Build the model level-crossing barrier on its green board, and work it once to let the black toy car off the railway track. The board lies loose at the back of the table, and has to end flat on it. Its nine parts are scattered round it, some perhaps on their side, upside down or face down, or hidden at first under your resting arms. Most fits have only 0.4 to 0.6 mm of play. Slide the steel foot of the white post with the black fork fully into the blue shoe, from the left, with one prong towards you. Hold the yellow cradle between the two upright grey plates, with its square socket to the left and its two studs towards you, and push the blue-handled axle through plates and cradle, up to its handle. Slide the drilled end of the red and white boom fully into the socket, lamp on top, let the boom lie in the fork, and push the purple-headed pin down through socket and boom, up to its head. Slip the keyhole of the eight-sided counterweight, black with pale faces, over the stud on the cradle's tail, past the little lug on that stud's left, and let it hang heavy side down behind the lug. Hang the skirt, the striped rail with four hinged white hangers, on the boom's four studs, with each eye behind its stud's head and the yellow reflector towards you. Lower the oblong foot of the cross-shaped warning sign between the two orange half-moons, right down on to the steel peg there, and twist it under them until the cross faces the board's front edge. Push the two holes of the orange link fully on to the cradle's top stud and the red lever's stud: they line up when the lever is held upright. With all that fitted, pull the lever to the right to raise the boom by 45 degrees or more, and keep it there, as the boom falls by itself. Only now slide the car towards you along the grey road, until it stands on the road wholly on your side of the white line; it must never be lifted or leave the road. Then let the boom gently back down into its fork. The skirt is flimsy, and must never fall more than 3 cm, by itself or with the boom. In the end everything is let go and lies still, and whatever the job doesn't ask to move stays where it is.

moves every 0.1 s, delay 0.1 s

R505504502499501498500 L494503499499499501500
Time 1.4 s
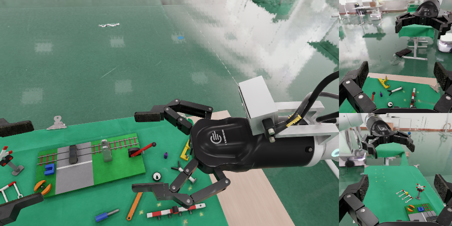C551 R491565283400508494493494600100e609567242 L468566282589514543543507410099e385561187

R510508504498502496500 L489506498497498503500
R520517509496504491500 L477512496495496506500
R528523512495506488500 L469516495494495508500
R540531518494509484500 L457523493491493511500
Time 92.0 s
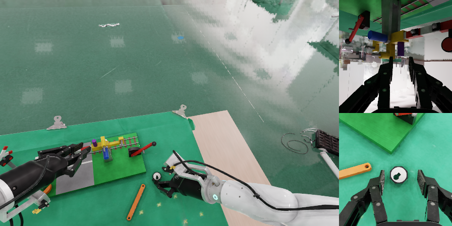C551 R508682322444571543560500580054e597570252 L449649330539552576411502545026e397574201

R495508499
R496504499
R497501499
hold
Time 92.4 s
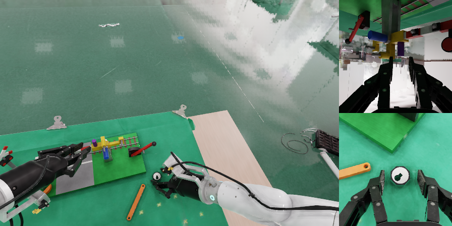C551 R507685322444571542560500580054e595573251 L449649330539552576411502545026e397574201

hold
hold
R499500500500499500464
R499500500500499500464
R499500500500500501474
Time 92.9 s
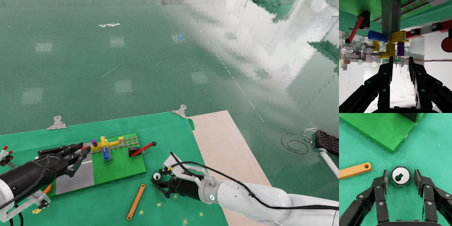C551 R507685323444571542560500580037e594574251 L449649330539552576411502545026e397574201

R500501498500500500488
R500501498500500500488
R500500499500499500487
hold
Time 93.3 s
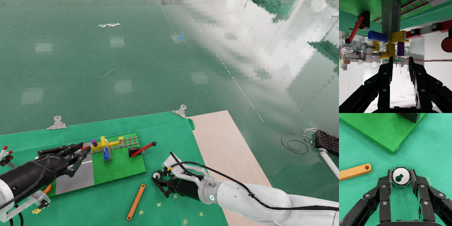C551 R506685322443571542560500580031e594574250 L449649330539552576411502545026e397574201

hold
hold
hold
R501497500 L500498500497497494533
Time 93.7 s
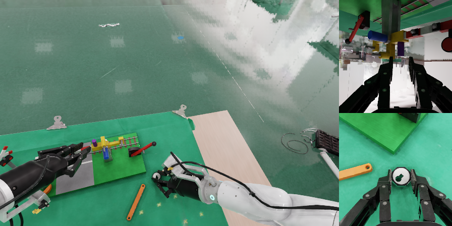C551 R506685322443571542559500580031e595574250 L449649330539552576411502545026e397574201

R501493500 L501495499494495489533
R500487502502498499490 L500491498489490479524
R499482505505497498490 L499487498484486471507
R495479505515487493490 L498489497481483466500
